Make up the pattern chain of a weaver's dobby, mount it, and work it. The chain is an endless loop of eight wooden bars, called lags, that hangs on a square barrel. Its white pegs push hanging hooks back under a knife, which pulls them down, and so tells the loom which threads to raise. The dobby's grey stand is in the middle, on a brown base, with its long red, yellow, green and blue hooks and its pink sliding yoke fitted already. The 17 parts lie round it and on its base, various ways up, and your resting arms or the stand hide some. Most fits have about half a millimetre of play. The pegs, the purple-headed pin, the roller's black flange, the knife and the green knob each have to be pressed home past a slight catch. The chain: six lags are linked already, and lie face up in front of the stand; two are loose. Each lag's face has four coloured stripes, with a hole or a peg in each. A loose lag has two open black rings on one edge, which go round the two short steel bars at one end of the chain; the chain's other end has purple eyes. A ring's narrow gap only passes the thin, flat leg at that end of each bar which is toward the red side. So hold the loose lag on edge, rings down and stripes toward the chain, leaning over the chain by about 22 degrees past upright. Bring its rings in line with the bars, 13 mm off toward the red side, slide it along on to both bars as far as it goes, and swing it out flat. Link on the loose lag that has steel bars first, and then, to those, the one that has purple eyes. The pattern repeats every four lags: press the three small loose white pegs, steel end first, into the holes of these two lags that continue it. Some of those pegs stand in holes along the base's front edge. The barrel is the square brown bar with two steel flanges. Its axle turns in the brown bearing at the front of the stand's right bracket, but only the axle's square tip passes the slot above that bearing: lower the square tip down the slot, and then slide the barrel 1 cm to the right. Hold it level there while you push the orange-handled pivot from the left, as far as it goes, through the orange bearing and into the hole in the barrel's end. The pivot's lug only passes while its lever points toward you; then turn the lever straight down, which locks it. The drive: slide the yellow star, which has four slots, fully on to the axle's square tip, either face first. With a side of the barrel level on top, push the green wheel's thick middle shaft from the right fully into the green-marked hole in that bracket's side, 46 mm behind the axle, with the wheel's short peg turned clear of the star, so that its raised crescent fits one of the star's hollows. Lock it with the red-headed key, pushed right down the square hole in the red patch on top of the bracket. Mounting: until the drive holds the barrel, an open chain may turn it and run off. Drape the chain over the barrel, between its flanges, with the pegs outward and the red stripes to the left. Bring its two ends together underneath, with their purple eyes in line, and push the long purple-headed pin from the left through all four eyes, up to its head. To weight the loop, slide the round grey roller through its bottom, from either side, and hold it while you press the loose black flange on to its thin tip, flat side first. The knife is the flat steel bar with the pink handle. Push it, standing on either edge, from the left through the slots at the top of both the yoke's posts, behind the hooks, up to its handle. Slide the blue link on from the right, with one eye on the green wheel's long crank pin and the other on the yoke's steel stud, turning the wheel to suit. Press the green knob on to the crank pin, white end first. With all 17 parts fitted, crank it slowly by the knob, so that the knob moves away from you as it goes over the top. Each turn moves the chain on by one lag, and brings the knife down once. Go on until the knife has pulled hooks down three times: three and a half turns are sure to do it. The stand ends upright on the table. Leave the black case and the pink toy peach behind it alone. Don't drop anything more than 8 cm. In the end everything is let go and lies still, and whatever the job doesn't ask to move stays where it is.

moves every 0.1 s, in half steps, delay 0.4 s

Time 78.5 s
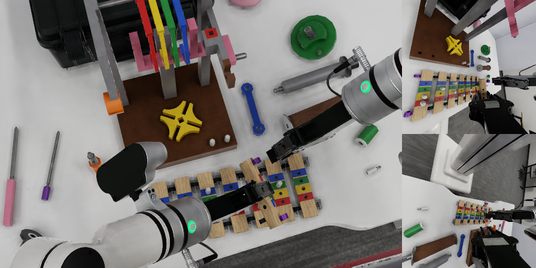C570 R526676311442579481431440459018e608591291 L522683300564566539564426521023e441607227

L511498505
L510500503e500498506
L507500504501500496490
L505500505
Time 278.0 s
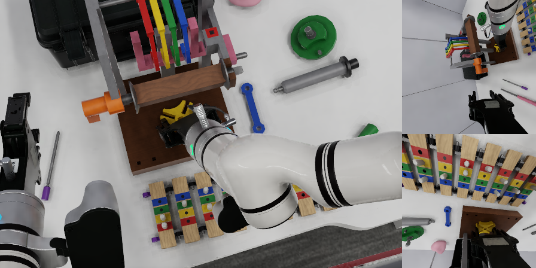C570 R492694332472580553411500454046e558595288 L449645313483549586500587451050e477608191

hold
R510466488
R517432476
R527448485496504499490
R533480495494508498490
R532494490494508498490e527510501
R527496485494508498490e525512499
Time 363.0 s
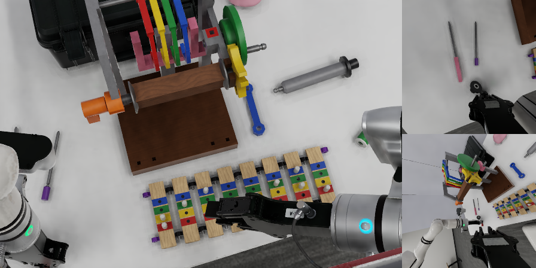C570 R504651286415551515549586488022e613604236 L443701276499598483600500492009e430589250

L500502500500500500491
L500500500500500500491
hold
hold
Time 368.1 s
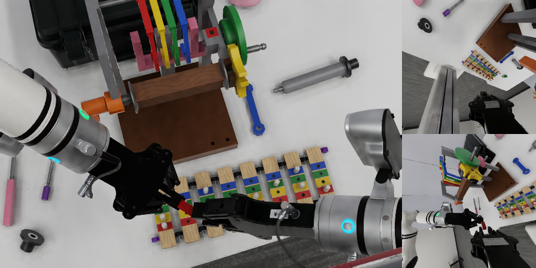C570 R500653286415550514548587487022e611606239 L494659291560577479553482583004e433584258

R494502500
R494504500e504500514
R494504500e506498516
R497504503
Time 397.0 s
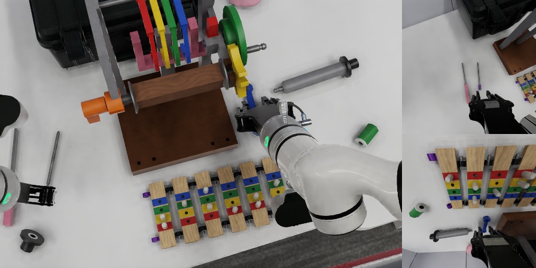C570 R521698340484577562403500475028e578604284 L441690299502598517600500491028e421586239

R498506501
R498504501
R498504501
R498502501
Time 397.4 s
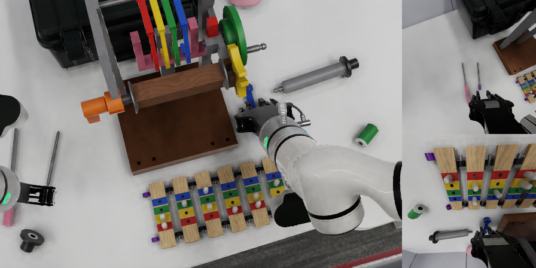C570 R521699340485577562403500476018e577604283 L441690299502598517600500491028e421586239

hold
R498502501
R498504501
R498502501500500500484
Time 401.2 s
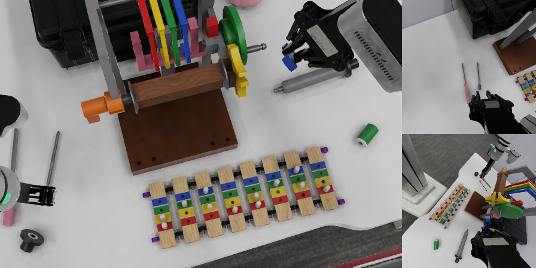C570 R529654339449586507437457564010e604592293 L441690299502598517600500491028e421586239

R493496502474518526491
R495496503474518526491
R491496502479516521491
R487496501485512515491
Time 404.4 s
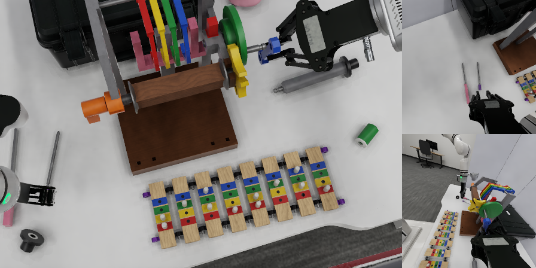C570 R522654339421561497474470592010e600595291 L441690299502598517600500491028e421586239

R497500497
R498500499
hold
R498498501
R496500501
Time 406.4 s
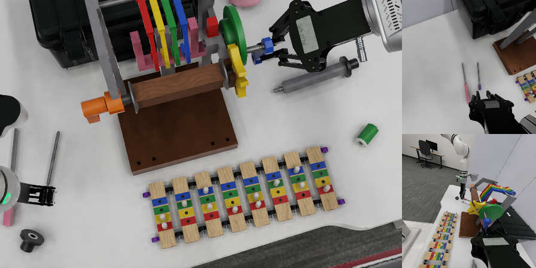C570 R520653339421561497474470592010e599596291 L441690299502598517600500491028e421586239

hold
hold
hold
R500498500
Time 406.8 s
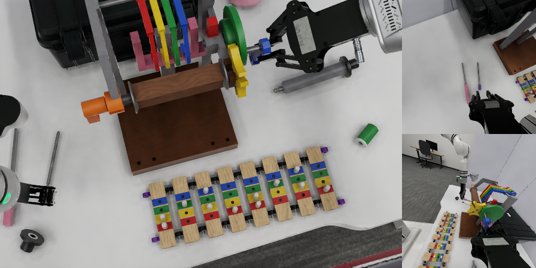C570 R519653339421561497474470592010e599596290 L441690299502598517600500491028e421586239

R499496502
R499494502
R499492502
R499492502
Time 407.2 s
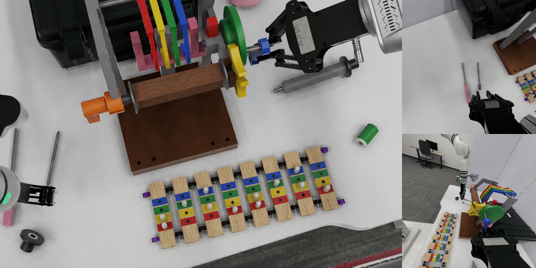C570 R519653339421561497474470592010e599596290 L441690299502598517600500491028e421586239

R499492504
R499492504
R499490504
R499492502
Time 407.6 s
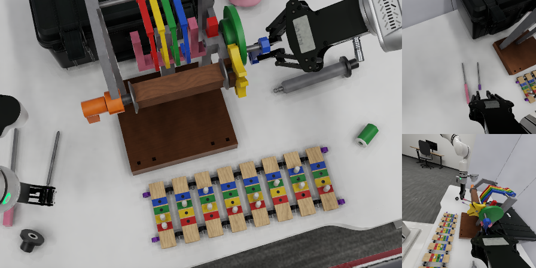C570 R519652339421561497474470592010e599596290 L441690299502598517600500491028e421586239

R499494502
R499496502
R499496502
R499496502
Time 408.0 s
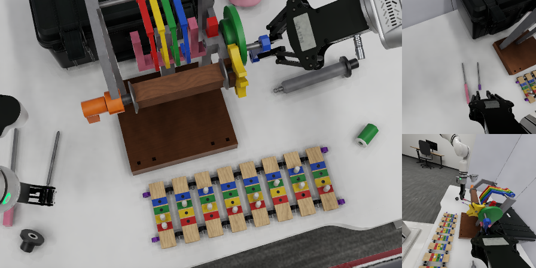C570 R519652339421561497474470592010e599596291 L441690299502598517600500491028e421586239

R499496502
R499496502
hold
hold
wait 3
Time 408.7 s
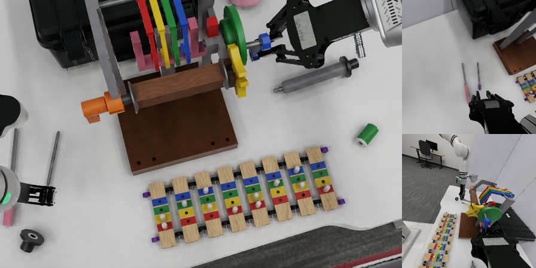C570 R519651339421561497474470592010e599596291 L441690299502598517600500491028e421586239

hold
R498498499
R496498499
R494500498
R494502498
R494500498
R497500497
R497502497
R497502497
hold
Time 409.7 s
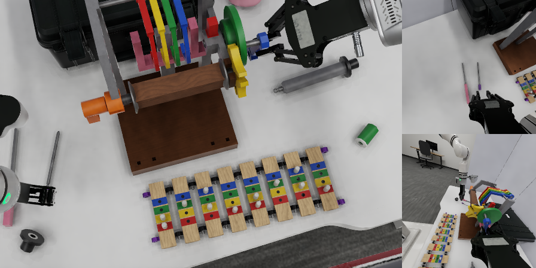C570 R518651339421561497474470592010e599596291 L441690299502598517600500491028e421586239

R498502499
hold
R496504499
R497504497
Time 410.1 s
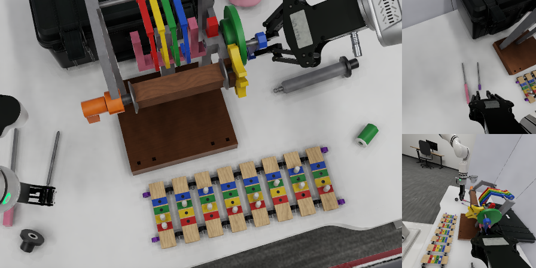C570 R517650339421561497474470592010e599596291 L441690299502598517600500491028e421586239

R497502497
R497502497
R497500497
hold
R496500499
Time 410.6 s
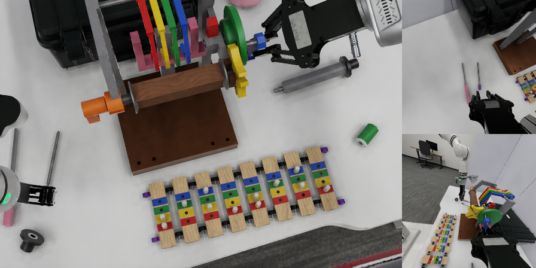C570 R517651339421561497474470592010e598596291 L441690299502598517600500491028e421586239

R496500501
R496500499
R497502497
R495502496
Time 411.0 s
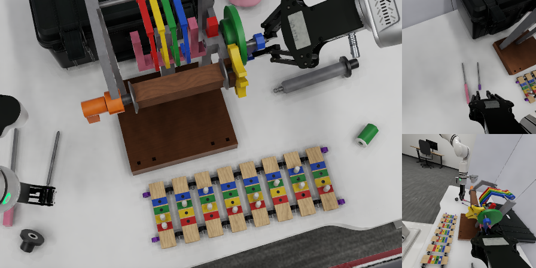C570 R517651339421561497473470592010e598596291 L441690299502598517600500491028e421586239

R492500498
R492500498
R492500498
R492500498
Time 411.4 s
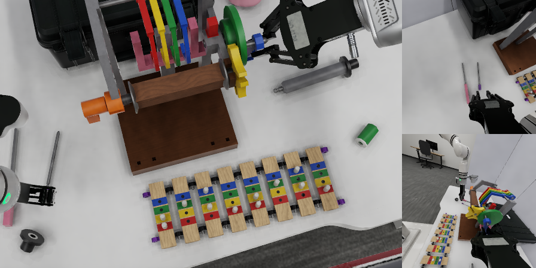C570 R517651339421561497473470592010e598596291 L441690299502598517600500491028e421586239

R493500496
R493500496
R492500498
R492500498
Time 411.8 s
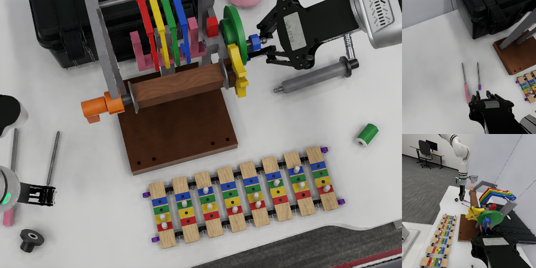C570 R516651339421561497474470592010e598596291 L441690299502598517600500491028e421586239

R491500495
R491498495
R493496496
R495496496
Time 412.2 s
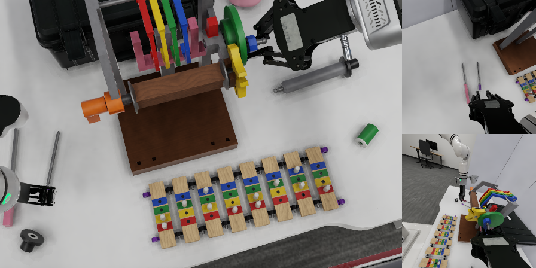C570 R515651338421561497473470592010e597596291 L441690299502598517600500491028e421586239

R497498497
R497498497
R497498497
R497498497
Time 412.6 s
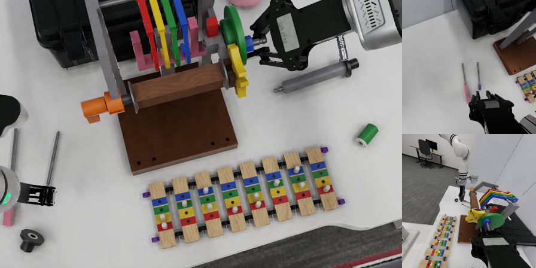C570 R514650338421562497473470592010e597597291 L441690299502598517600500491028e421586239

R497498497
R497498497
R497498497
R497498497
R498500499
R500500500
R500500500500500500514
R500500500500500500508
R500500500501500498505
R503504503
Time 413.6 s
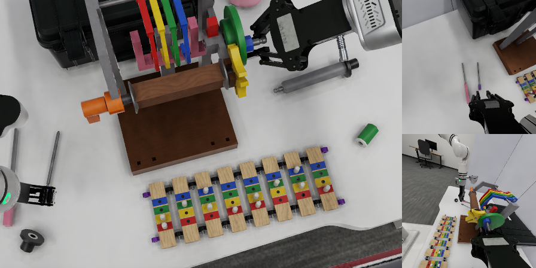C570 R514650338421561498474470592010e597597290 L441690299502598517600500491028e421586239

R503504503
R504504501
R504504501
R503504503
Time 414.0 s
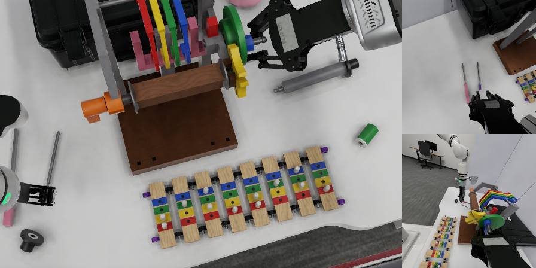C570 R513650338421561497474470592018e597597290 L441690299502598517600500491028e421586239

R526486503
R549470503
R554486507502500494521
R546510505503498488521
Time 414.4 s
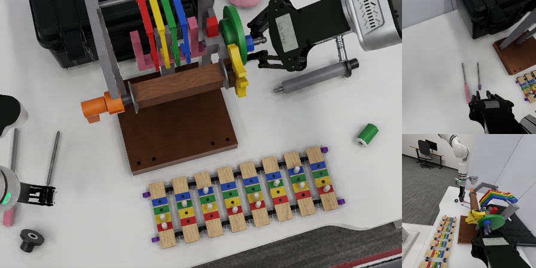C570 R513650338421561497474470592017e598597290 L441690299502598517600500491028e421586239

R539518503506496487514
R539518503506496485500
R539520503506498485500
R530516504503500488500
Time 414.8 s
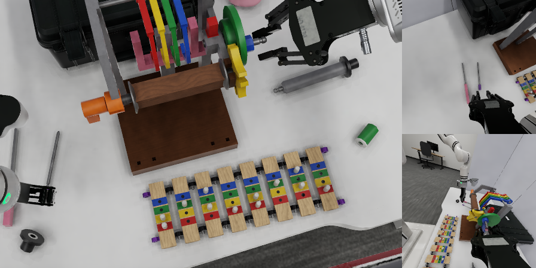C570 R519646337421562496472470591030e602595290 L441690299502598517600500491028e421586239

R529520502503498488500
R529524502506496487500
R531528500506496485500
R533530501506496485500
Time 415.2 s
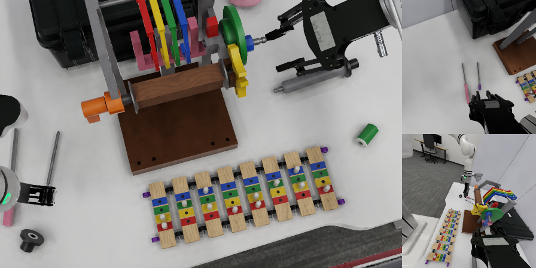C570 R524648336426567496467470590037e604594290 L441690299502598517600500491028e421586239

R532528503506496485500
R528524504504498487500
R527524501504498487500
R529526502506496485500
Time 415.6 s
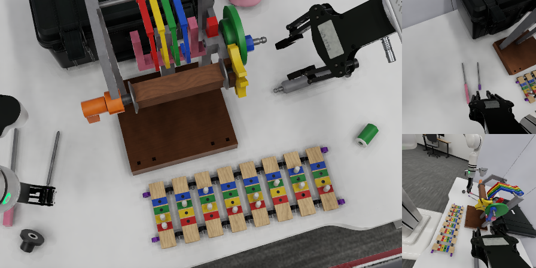C570 R528651335431573495462470588037e605594290 L441690299502598517600500491028e421586239

R531526502506496485500
R532526503506498485500
R532526503506498485500
R528524504506498487500
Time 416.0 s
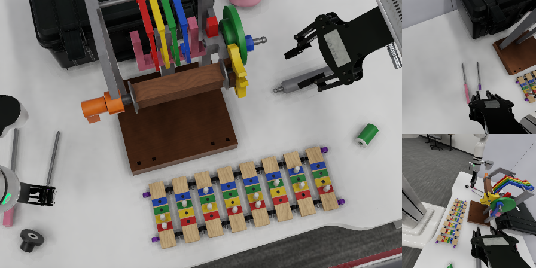C570 R532656334437578495457471585037e606593290 L441690299502598517600500491028e421586239

R528524504506496487500
R531524502504496487500
R532526503504496485500
R532526503506496485500
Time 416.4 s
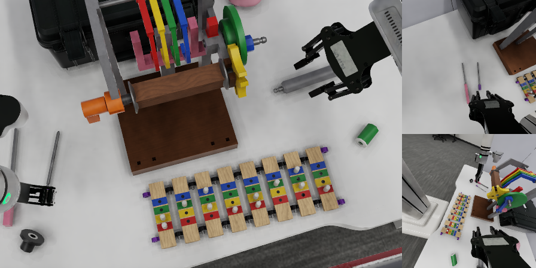C570 R536660333444583496452472583037e607593290 L441690299502598517600500491028e421586239

R529524502506496485500
R526520503505498489500
R528522504505496489500
R530524504504494487500
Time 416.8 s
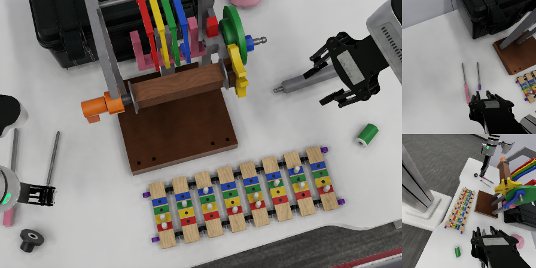C570 R540664332451587496447474581037e607593289 L441690299502598517600500491028e421586239

R532526503504494485500
R530524504504496485500
R531524502504496485500
R524520505506496487500
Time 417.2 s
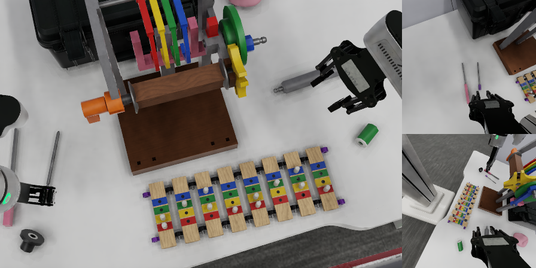C570 R544668331457590496442476578037e607593289 L441690299502598517600500491028e421586239

R524518505505494489500
R526520503504494487500
R531524502504494485500
R529524502504494487500
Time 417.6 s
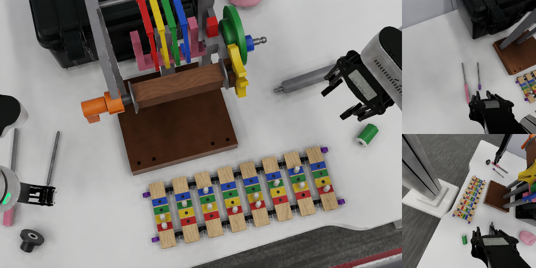C570 R548673330466594496437480576037e607593290 L441690299502598517600500491028e421586239

R528524504504494487500
R526518505503496488500
R524518505503496488500
R526520505504496487500
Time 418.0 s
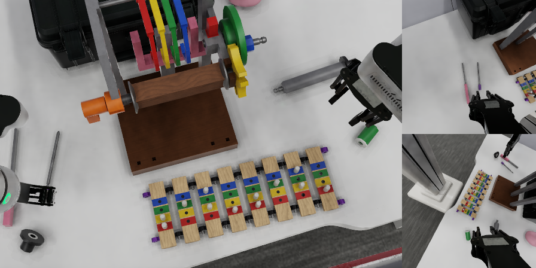C570 R552677329473596496433484572037e606593290 L441690299502598517600500491028e421586239

R524520505504496487500
R521516506505496489500
R521514506505496491500
R519514505505496491500
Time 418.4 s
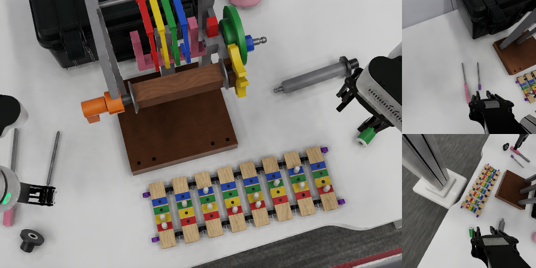C570 R556680328481598496429489570037e605594290 L441690299502598517600500491028e421586239

R520514504503496490500
R520512504502498492500
R517508507504498495500
R514508508504498495500
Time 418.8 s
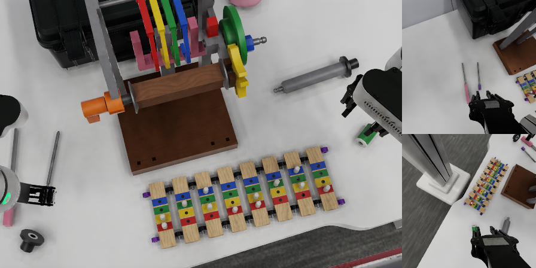C570 R559683327487599497426492567037e604594290 L441690299502598517600500491028e421586239

R515508506502498492500
R517508507502498492500
R515508506504498495500
R515508506504498495500
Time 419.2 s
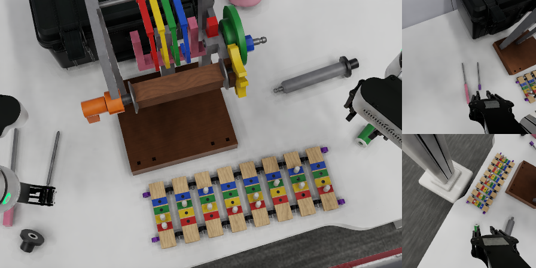C570 R560685326490600498425494566037e604594290 L441690299502598517600500491028e421586239

R515506506
R512506508502500494500
R514506508502500494500e493506496
R512504508
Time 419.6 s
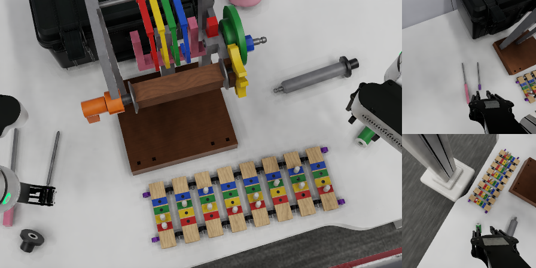C570 R562687326493600498423496564037e603595290 L441690299502598517600500491028e421586239

R513506506504498495500
R515508504502498494500
R513506504
R513504506504500495500
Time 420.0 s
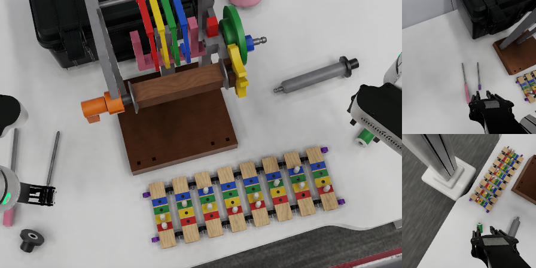C570 R562688326495600498423498564037e602595290 L441690299502598517600500491028e421586239

R512504508504498495500
R513506506
R515506506
R512504508
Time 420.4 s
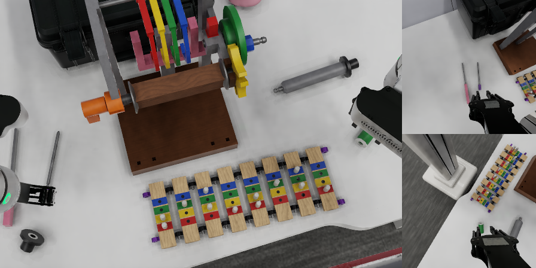C570 R564689326497600498422499563037e601596289 L441690299502598517600500491028e421586239

R513504506
R510502507
R510502507
R510502507
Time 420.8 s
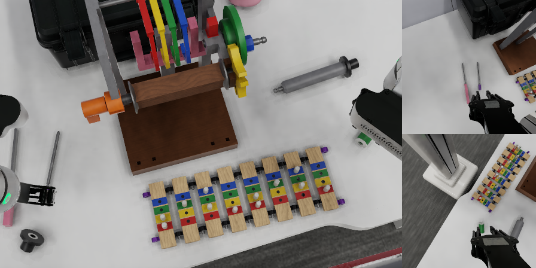C570 R564689326498600498422499562037e601596289 L441690299502598517600500491028e421586239

R510502507
R510502507
R507500506
R505500504
R503500503
R503498503
R503498503
